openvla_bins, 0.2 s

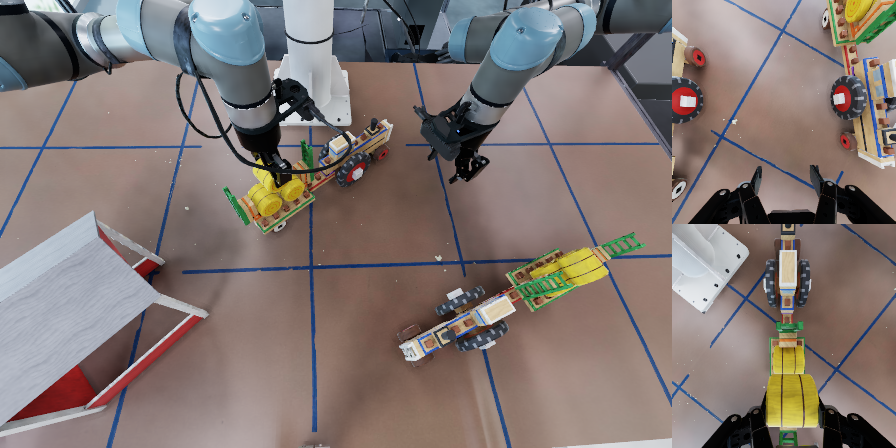R -139 -108 598, -5 41 91, 65 70 -28, 61. L 252 -130 659, -5 42 90, -53 -78 34, 74. Camera 700, 5 -42 -90

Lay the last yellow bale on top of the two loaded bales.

128 130 132 128 128 128 150 128 128 128 128 128 128 215
